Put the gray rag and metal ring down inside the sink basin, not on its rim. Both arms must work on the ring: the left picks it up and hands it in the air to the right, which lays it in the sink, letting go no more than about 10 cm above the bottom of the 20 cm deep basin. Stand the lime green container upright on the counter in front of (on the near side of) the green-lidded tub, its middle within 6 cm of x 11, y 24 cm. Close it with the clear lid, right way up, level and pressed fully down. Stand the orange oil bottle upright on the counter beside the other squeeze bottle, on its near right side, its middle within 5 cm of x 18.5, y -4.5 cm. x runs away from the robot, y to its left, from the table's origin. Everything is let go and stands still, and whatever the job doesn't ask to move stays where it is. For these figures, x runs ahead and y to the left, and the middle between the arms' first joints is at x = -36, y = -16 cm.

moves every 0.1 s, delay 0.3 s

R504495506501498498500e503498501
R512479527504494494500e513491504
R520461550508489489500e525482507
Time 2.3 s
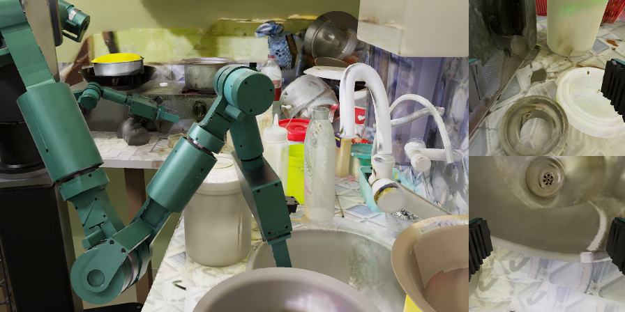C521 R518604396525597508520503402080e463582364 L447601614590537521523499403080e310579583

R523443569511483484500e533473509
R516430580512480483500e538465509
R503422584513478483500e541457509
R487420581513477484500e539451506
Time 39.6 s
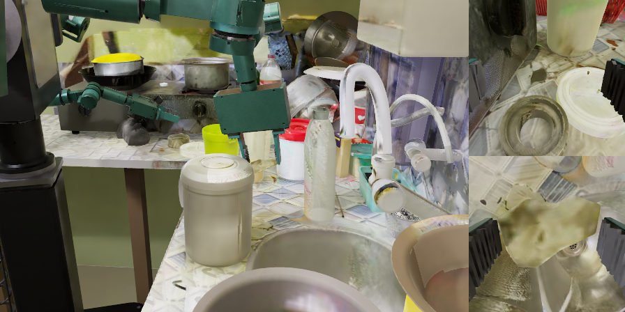C521 R516588461520598505595482474066e499512388 L447601614590537521523499403080e310579583

R501499500501498500500e501499496
R502496500503494500500e502497489
R503493499506490500500e502495479
R504489498509485500500e503492469
R503485497511481499500e501490461
R501480496512479497500e499489455
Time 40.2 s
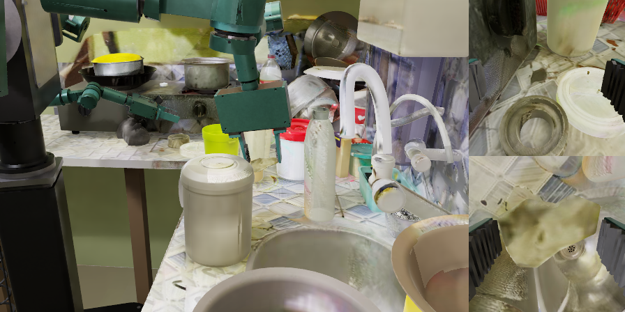C521 R517586462520598510596483479066e499511384 L447601614590537521523499403080e310579583

R499475495514479495500e496488451
R497470494516479494500e492488447
R494467493516479492500e489489447
R492464491516481490500e485489447
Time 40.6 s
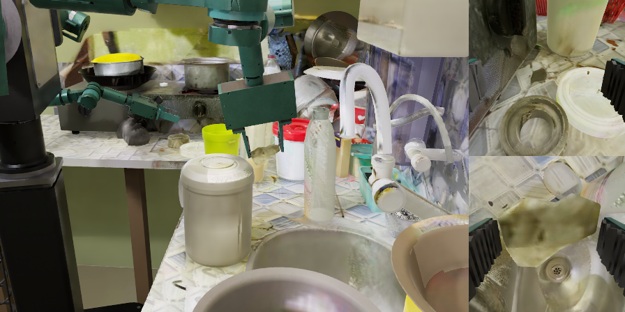C521 R517581461517595528598482502066e499507371 L447601614590537521523499403080e310579583

R491463491516483490500e482491450
R491464490515486490500e481492454
R491466491514489490500e481494460
R492470492512492491500e482496468
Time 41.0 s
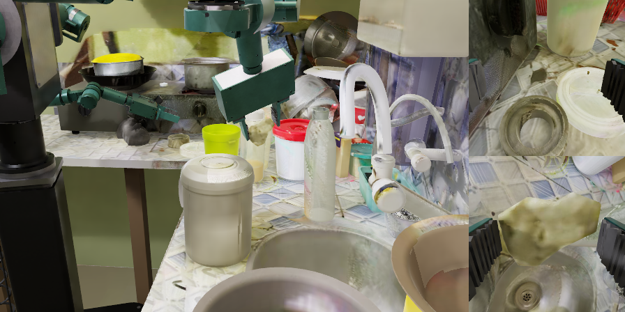C521 R514567459515583554590466527066e494503349 L447601614590537521523499403080e310579583

R494478493508495493500e486497477
R497487496505497495500e492498487
R499495499502499498500e497499495
hold
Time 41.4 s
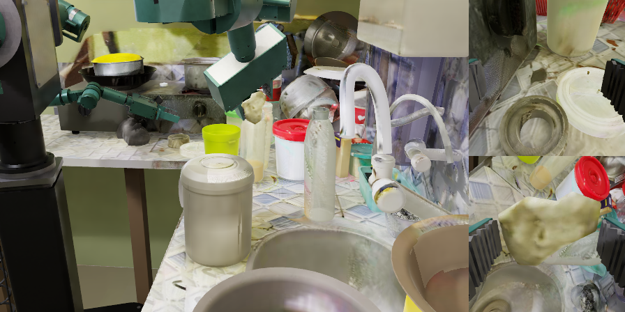C521 R510552455515567572577446534066e486500332 L447601614590537521523499403080e310579583

hold
hold
hold
hold
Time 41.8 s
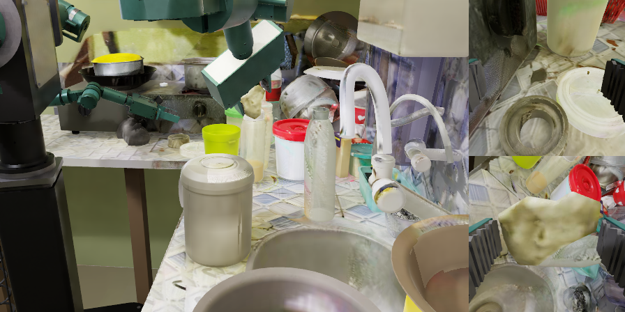C521 R509550454516565575575443534066e485500329 L447601614590537521523499403080e310579583

hold
R505504500499499499500e501502501
R520517500497499495500e505507506
R538537499494499490500e509514512
R551557496490498486500e512521518
R559577490485497484500e514530523
R560595481481495482500e513538526
R554609470477492482500e510544526
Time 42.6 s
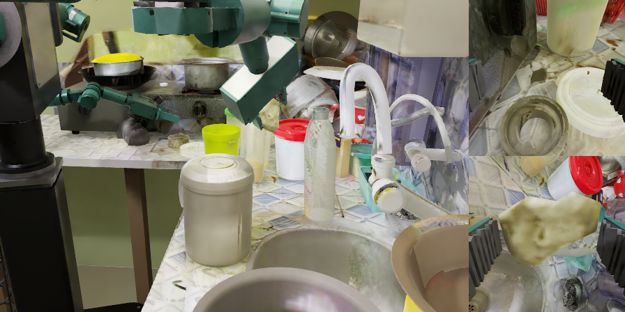C521 R521560453522568570567437539066e487504333 L447601614590537521523499403080e310579583

R542619459474489483500e505550526
R528624450471487485500e500553525
R514619443470485487500e495553523
R499610441471483491500e490551519
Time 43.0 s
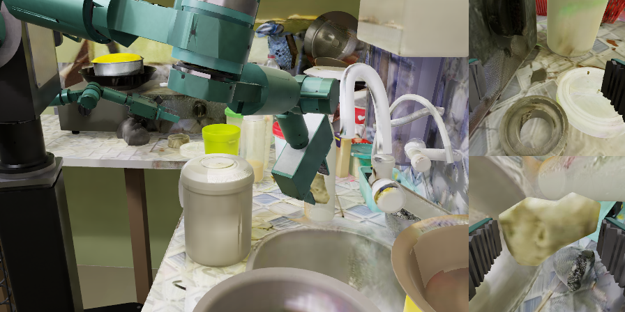C521 R546602442536579550545438565066e492520343 L447601614590537521523499403080e310579583

R488598441473483494500e487547515
R482580448478484497500e486539511
R482558459483488499500e488529508
R487533475490493499500e492517505
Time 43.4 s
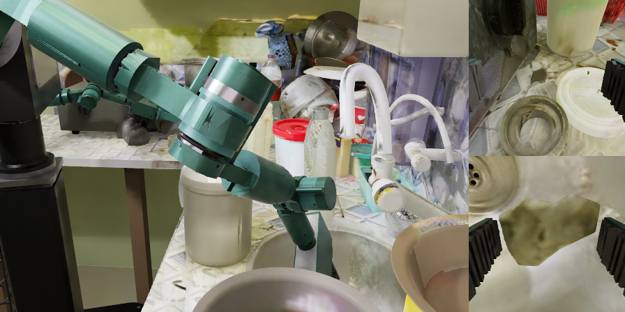C521 R551651417542588522517469594066e490541352 L447601614590537521523499403080e310579583

R494512492496497500500e497506502
R499502499
hold
hold
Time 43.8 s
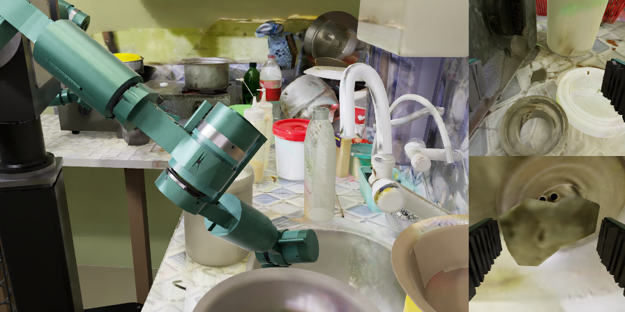C521 R544671402541591509501490599066e485552355 L447601614590537521523499403080e310579583

hold
R500500500500500500514
R500500500501500500506
hold
